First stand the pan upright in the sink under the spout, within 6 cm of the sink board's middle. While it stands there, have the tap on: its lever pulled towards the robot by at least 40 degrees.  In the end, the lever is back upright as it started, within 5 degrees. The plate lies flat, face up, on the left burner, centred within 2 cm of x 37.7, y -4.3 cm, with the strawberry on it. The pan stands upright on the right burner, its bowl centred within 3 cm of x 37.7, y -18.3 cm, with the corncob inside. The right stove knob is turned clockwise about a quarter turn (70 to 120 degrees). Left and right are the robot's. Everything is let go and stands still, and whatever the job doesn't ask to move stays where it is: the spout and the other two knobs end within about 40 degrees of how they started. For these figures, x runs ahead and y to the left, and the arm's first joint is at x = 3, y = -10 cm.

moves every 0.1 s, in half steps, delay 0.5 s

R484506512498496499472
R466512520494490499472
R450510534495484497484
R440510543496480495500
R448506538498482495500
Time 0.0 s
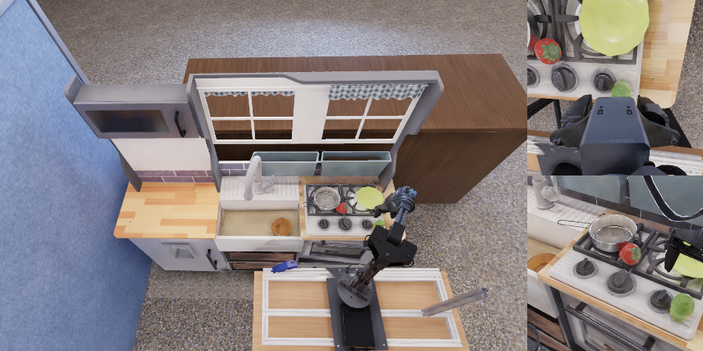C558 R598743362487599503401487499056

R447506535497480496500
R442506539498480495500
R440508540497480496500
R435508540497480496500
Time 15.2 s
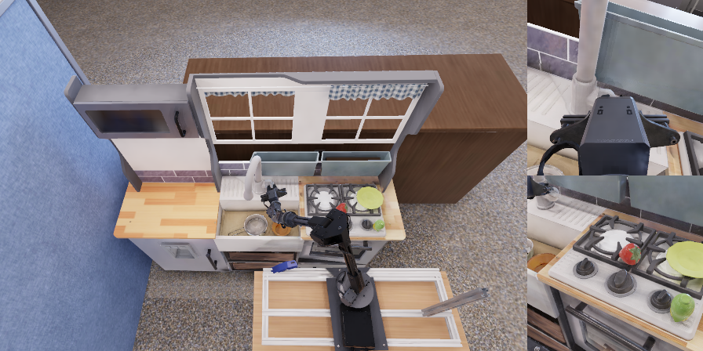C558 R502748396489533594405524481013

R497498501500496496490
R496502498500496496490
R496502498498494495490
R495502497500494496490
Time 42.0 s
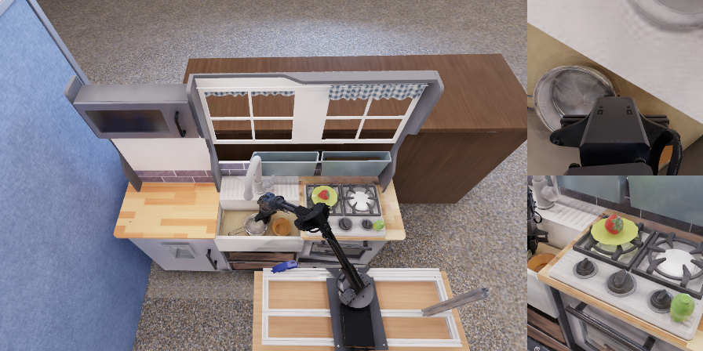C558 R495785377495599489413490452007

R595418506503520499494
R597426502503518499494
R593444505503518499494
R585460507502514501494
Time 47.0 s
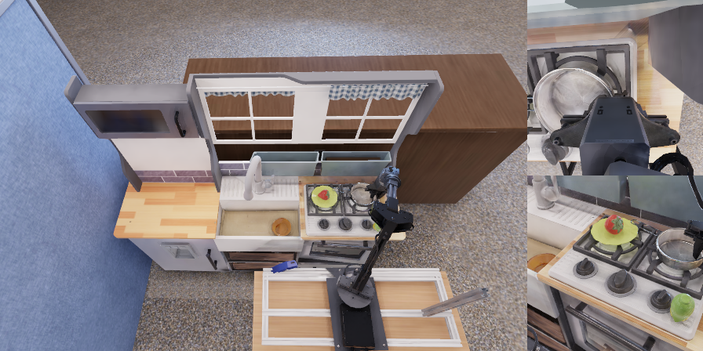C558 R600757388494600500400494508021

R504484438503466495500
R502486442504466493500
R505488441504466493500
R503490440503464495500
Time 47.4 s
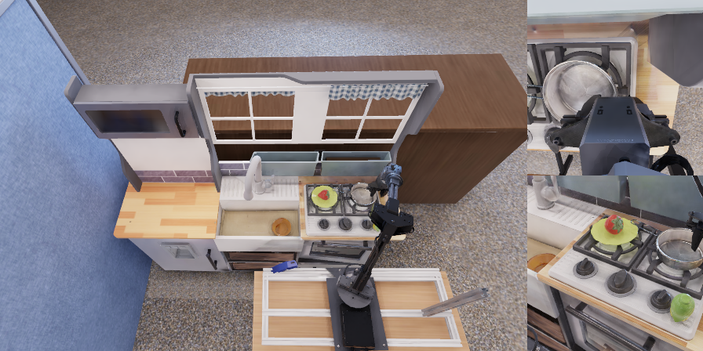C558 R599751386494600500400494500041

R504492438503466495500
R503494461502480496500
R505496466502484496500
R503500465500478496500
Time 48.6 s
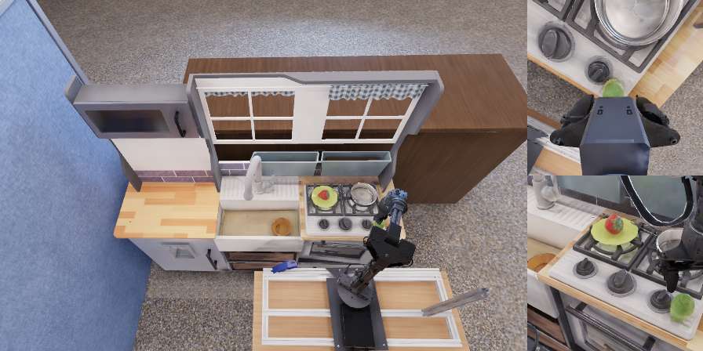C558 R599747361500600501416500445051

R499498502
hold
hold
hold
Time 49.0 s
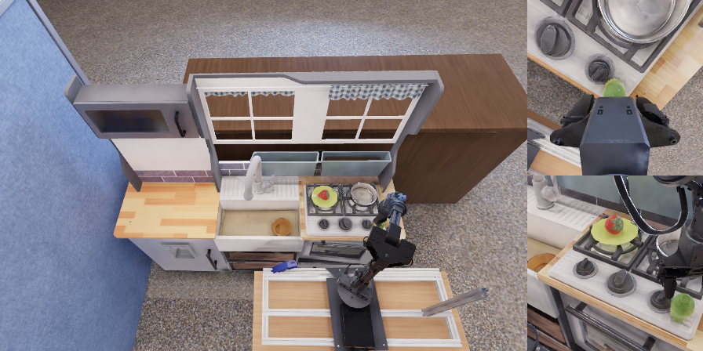C558 R599749360501600501417501444051

R506520494497500501500
R507540488
R502544488496500503500
R499542488495502502500
R501536494
R499534493
R496520498499500502460
R495504502499502502460
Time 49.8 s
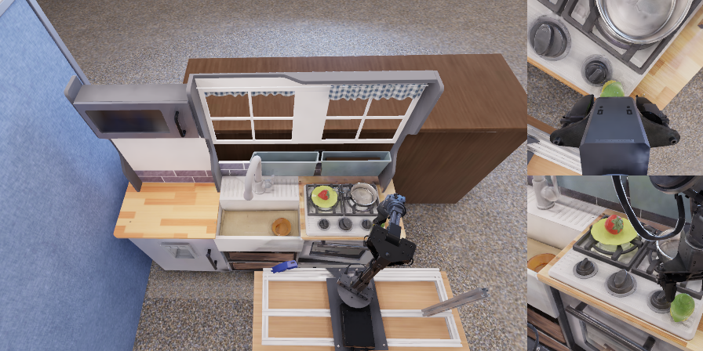C558 R599752360502600502418503443051

R495500504499502502462
R496500503499502502468
R504476500500500500469
R509452500501500498469
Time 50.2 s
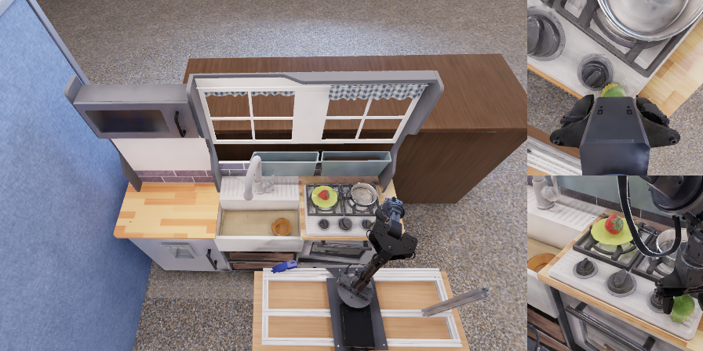C558 R599758360502600501418502443045

R493432521
R481418547
R477438560
R469462570500494500490
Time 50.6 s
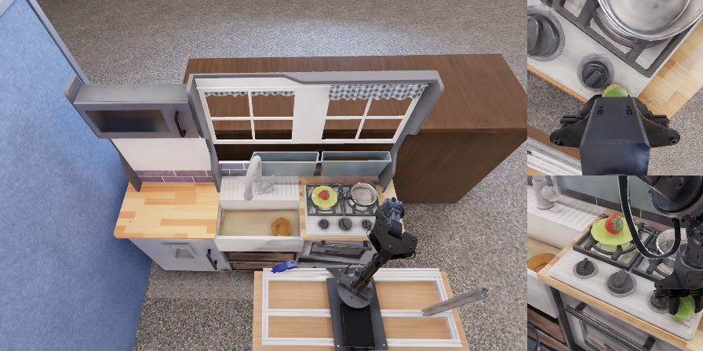C558 R599759359501600501418501443031

R472476564497494501490
R472484564
R470486568
R470488563
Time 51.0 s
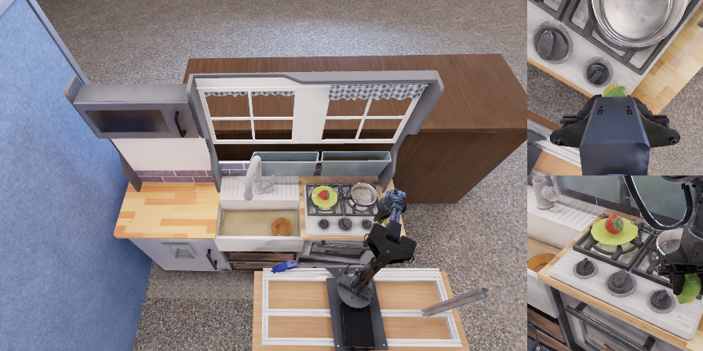C558 R598748363501600499416500446031

R472506555
R474518552
R483538532
R488546509
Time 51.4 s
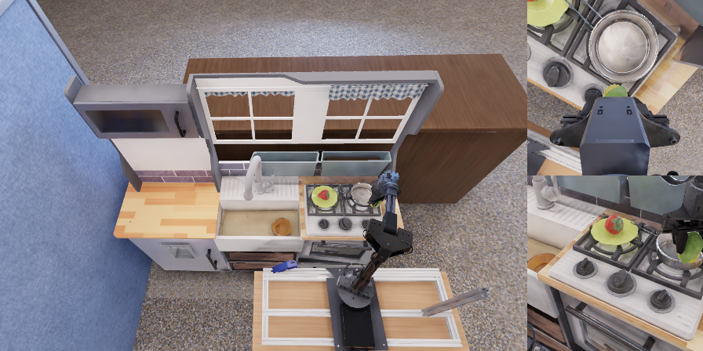C558 R594741376501600501417501445031

R494544499
R496530500
R495530497
R496526498
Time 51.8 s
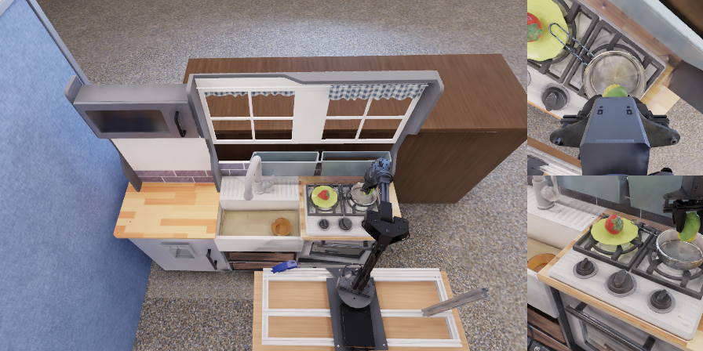C558 R590742387501600501417501444031

R495524497
R495522497
R496520498
R498508499
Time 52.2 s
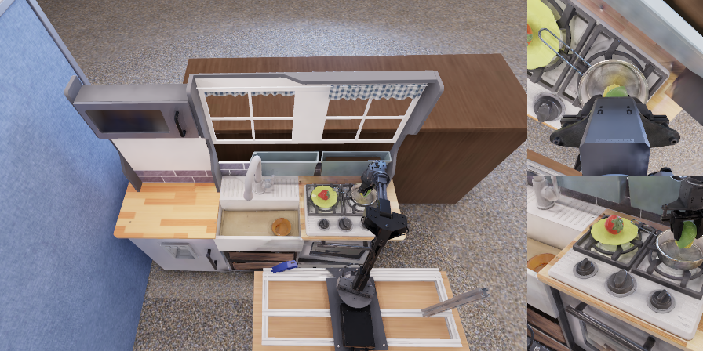C558 R589748389501600502417502444031

R498494504502498501490
R499494502
R497496501
hold
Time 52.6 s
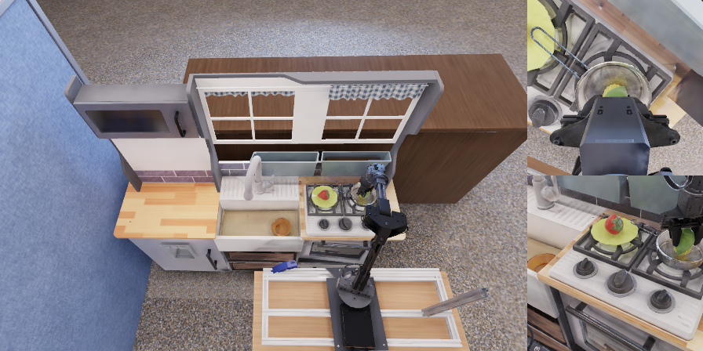C558 R589751389501600502417502444031

hold
R495510497497500501515
R491524495496500500515
R492518498498500499513
R493514496
R498478504
R501446507503500499500
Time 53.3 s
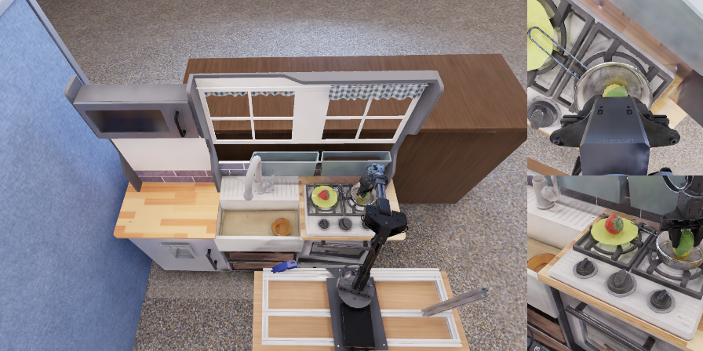C558 R589752389501600501417502444032

R503440490
R505444478501504498500
R511472451500508500507
R515500435503510499507
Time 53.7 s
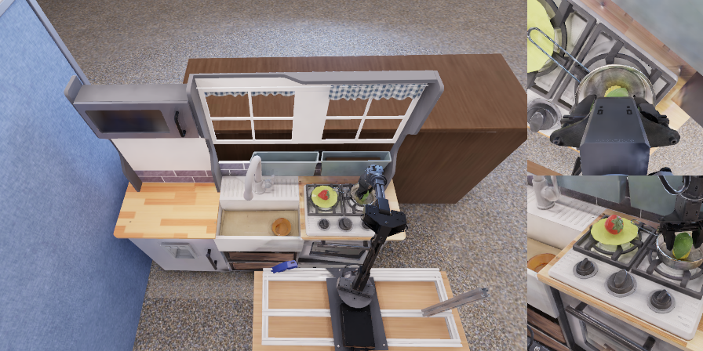C558 R588753389501600501418501443045

R512512436500510500500
R513516439500510500500
R509522437503508499500
R507522440502506501500
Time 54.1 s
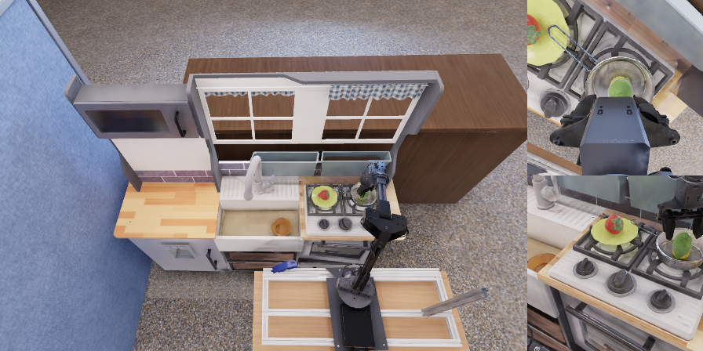C558 R588745386501600500418501443046

R505526448
R505530453500506500500
R502540462499506502500
R503540477
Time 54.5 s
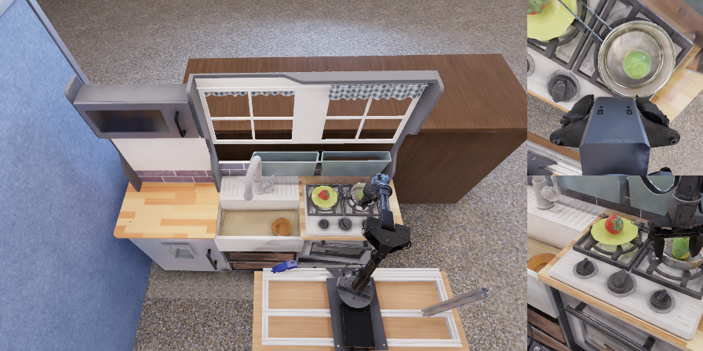C558 R589748374501600500415501448051

R501538485497502501500
R501526489
R501524494
R500524496
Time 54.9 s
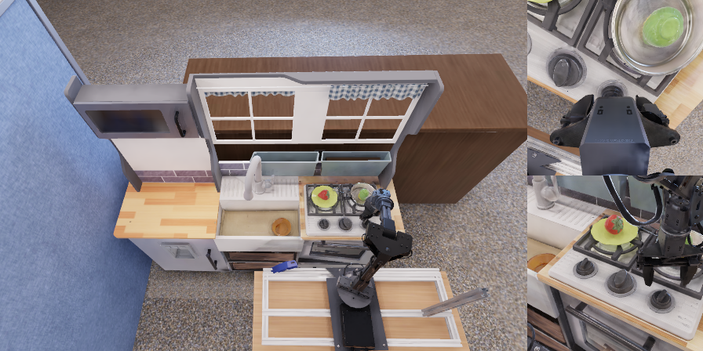C558 R590754364501600500414501449051

R501524494
R501522494
R500518496
R500506500
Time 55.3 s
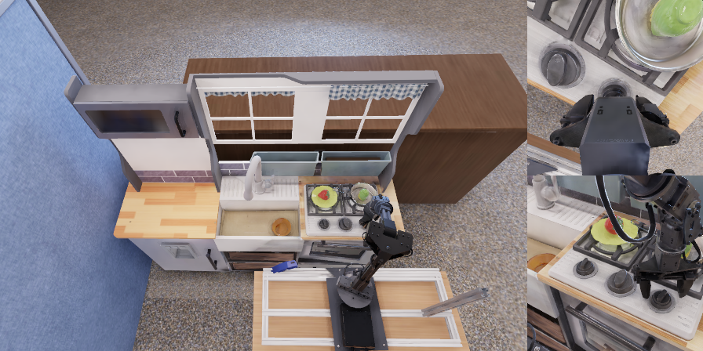C558 R590759363502600501414502449051

R497496505502502501500
R497496505
hold
hold
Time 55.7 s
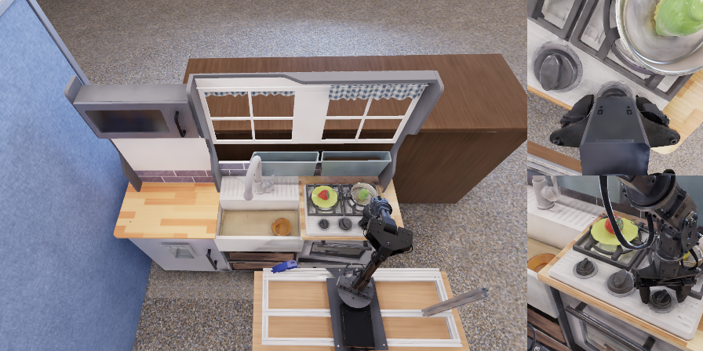C558 R590762363502600501414502449051

hold
R502504496499502502460
R504508493497502501460
R502502496497502501462
R498498504500502500466
R499500502500500500466
R500502500500500500466
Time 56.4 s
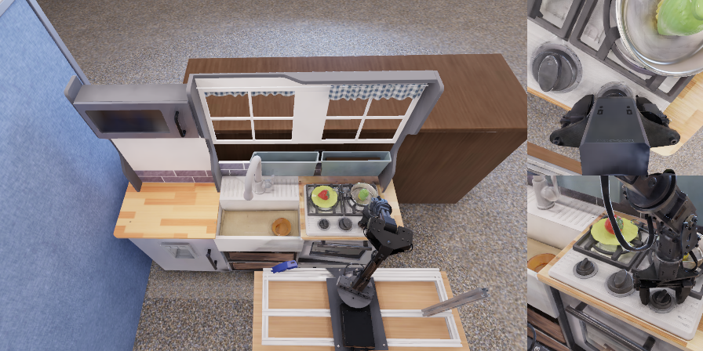C558 R590763363502600501414502450045

R500502500499548502490
R501502498497596501490
R498502499498610499490
R498502499498610499490
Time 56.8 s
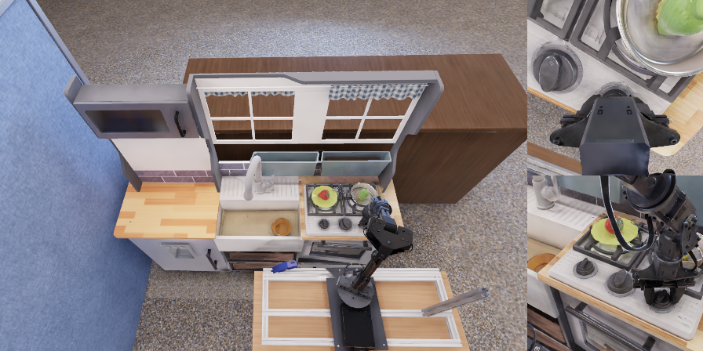C558 R590763363501600501414502450035

R499502497497608501490
R499502497498608499490
R499502497497608501490
R498500499498608499490
R502504496497564501518
